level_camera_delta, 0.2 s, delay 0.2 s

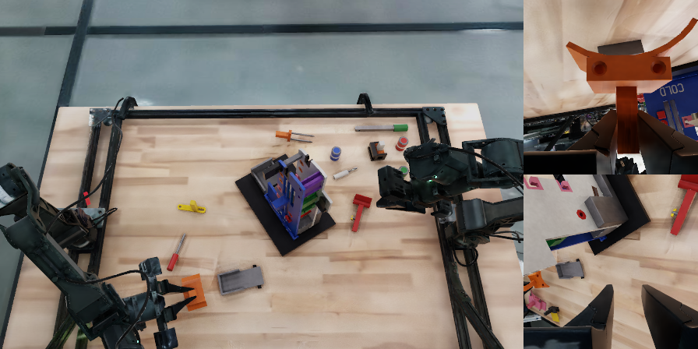R 246 822 321, -58 82 2, 82 58 -3, 19. L -167 951 164, 79 52 33, -28 -18 94, 13. Camera 1041, -1 90 43, 100 1 0

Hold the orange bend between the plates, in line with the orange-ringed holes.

R500500500500500500501 L494502491501503498487
